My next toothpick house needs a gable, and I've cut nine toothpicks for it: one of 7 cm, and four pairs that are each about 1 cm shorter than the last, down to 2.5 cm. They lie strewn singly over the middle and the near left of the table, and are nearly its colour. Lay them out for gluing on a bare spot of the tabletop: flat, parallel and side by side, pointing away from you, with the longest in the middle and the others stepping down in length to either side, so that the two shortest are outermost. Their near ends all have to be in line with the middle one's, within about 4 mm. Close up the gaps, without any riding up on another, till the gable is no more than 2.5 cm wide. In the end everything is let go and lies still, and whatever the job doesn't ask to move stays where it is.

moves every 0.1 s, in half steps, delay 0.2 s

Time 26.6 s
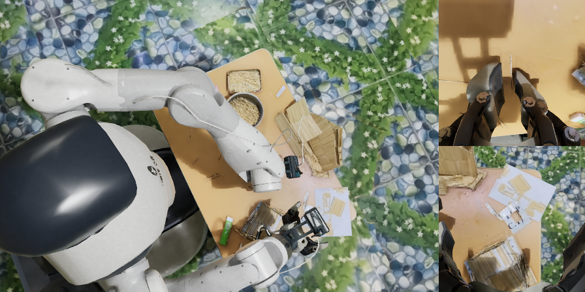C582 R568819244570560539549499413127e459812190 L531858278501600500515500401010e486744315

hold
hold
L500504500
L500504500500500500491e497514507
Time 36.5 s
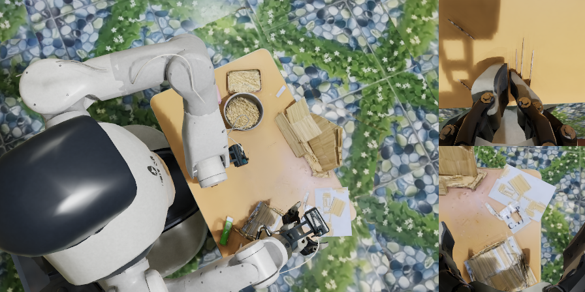C582 R568819244570560539549499413127e459812190 L493858281501600500537500407000e485735331

hold
L498502499500500500514
L498502499500500500507
L500500500
L500498500
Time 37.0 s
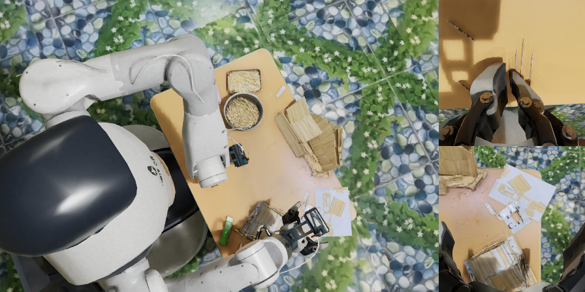C582 R568819244570560539549499413127e459812190 L493858281501600500537500407008e485735331

L500490500
L500482500
L515470506500488500500e500472504
L525464512500474500500e498468510
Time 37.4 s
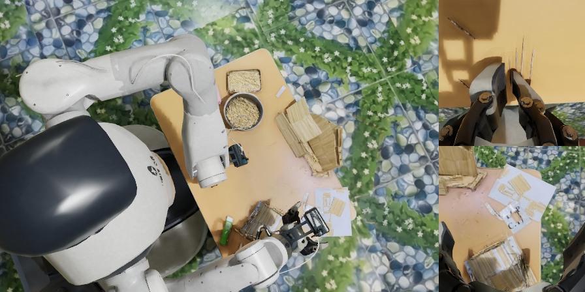C582 R568819244570560539549499413127e459812190 L493857281500600500537500407005e485734331

L553476523501452498516
L566490529499436497516
L573498534499428497510
L571498532500428500500
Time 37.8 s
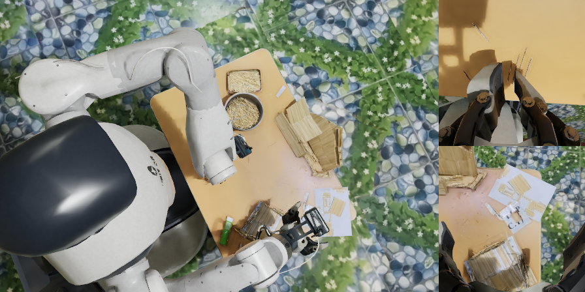C582 R568819244570560539549499413127e459812190 L501853285500600500565500424018e484732334

L572498530500428500500
L574498530499428497500
L569504533499432497500
L565510531501436498500
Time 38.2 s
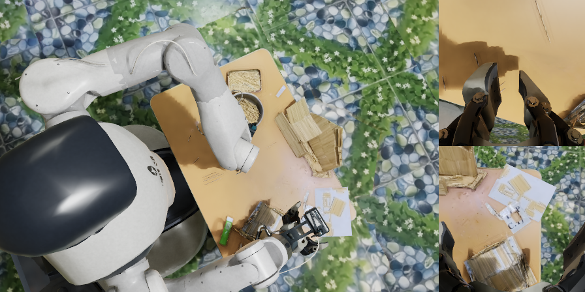C582 R568819244570560539549499413127e459812190 L513852290500600500592501461020e483735337

L545518522500456500500
L528526511500474500500
L512518502500488500500
L504506500
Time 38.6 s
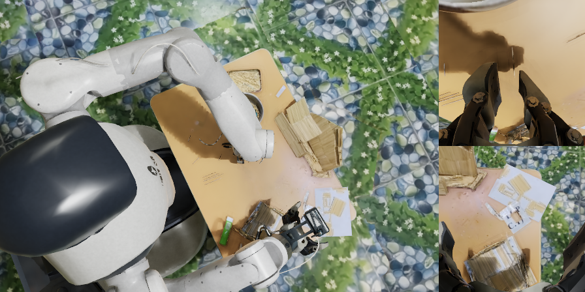C582 R568819244570560539549499413127e459812190 L524855295500600500600500498020e483740338

hold
hold
hold
L498504499500500500490
L497510503500498500490
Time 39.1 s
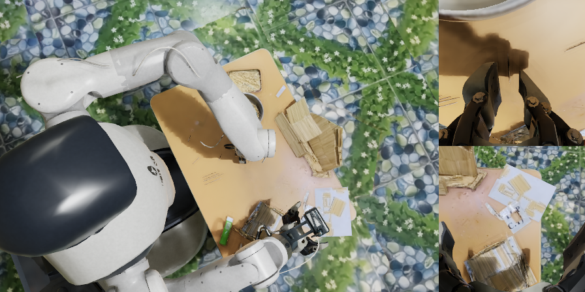C582 R568819244570560539549499413127e459812190 L525857295500600501600500502020e483742337

L497510503500498500493
L497508501
L499506502e494516510
Le493516512
